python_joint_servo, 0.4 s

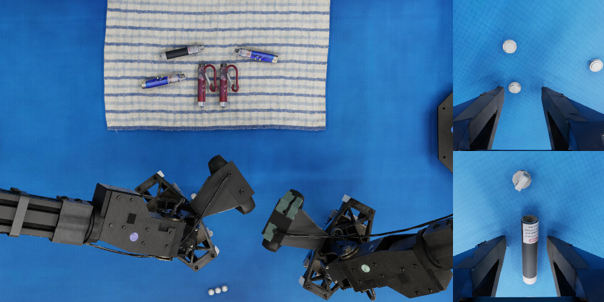R joints 32 11 33 0 47 60, -169 -186 12, 2 -1 -100, 87 -48 2, 31. L joints -17 25 9 0 57 -52, -125 56 18, 1 1 -100, -82 -58 -1, 29. Camera -20 -14 860, 0 -1 -100, -2 -100 1
right.servo_j([0.553, 0.191, 0.574, -0.001, 0.820, 1.049])
right.gripper.move(0.031)
left.servo_j([-0.296, 0.436, 0.151, -0.007, 0.987, -0.903])
left.gripper.move(0.029)

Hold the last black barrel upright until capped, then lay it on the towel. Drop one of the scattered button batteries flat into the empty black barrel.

right.gripper.move(0.032)
left.servo_j([-0.290, 0.441, 0.163, -0.006, 0.975, -0.905])
